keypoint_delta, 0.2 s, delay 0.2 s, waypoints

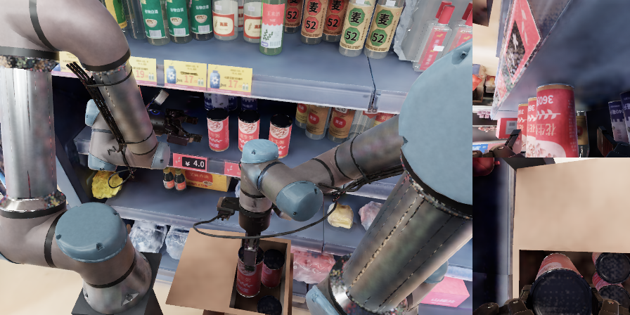R 39 728 419, -3 97 -24, 17 24 96, 66. L -114 596 783, 92 34 20, -22 0 98, 88. Camera 373, 0 67 74, 100 0 0

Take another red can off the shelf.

R496524495506510538493490461 L510502502
